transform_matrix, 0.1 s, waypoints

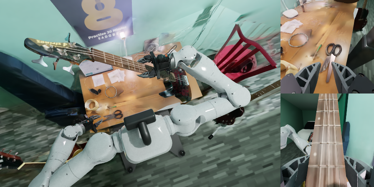R 307 -73 544, 7 99 -7, 100 -7 -1, 53. L 195 272 131, 25 -67 -70, -94 -35 0, 23. Camera 17 8 1245, 23 -7 -97, -31 -95 -1
right matrix: 0.012 0.997 0.073 0.307 0.071 -0.073 0.995 -0.073 0.997 -0.007 -0.071 0.544; gripper: 0.053
left matrix: 0.242 -0.938 0.246 0.195 -0.661 -0.345 -0.666 0.272 0.710 -0.002 -0.704 0.131; gripper: 0.023

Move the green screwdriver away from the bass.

right matrix: 0.004 0.998 0.070 0.307 0.045 -0.070 0.997 -0.046 0.999 -0.001 -0.045 0.526; gripper: 0.012
left matrix: 0.246 -0.937 0.247 0.195 -0.663 -0.349 -0.662 0.271 0.707 -0.001 -0.708 0.131
